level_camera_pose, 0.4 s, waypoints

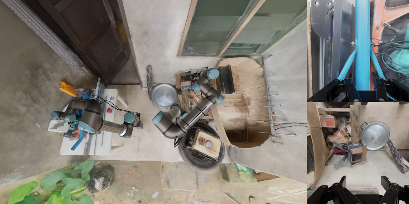R 405 906 566, 3 87 49, -100 2 2, 88. L -842 1269 237, 20 97 11, -98 21 -7, 52. Camera 1351, -1 95 32, 100 1 0
R601726392503587549400502502088 L290817309520597511402521493052

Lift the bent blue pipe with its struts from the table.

R601726392503587549400502502058 L290817309520597511402521493000
